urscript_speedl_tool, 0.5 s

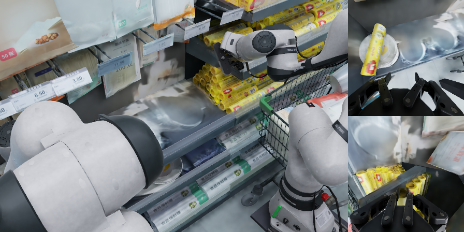R 214 779 1190, -17 63 75, -38 -75 54, 25. L -378 865 630, -7 95 32, 95 -3 31, 77. Camera 1052, 0 68 73, 100 0 0

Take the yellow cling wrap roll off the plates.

speedl(in_tool([0.000, 0.000, 0.000, 0.00, 0.00, 0.00]), a=5) # right
rq_move(183) # right
speedl(in_tool([0.023, -0.119, 0.014, 0.16, 0.17, 0.23]), a=5) # left
rq_move(31) # left
